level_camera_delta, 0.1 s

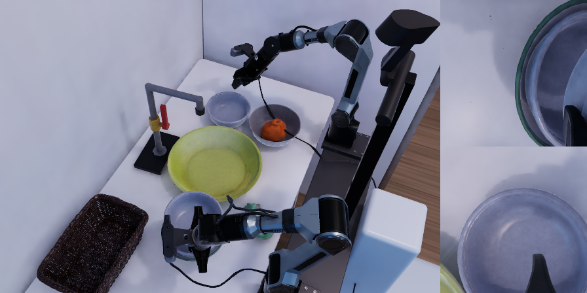R 70 1049 1138, -50 86 9, 69 33 64, 42. L -65 1037 513, -21 92 32, -9 -34 93, 7. Camera 1186, 0 78 63, 100 0 0

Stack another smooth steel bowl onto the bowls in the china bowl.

R514518509500500500499 L497531500500500500493
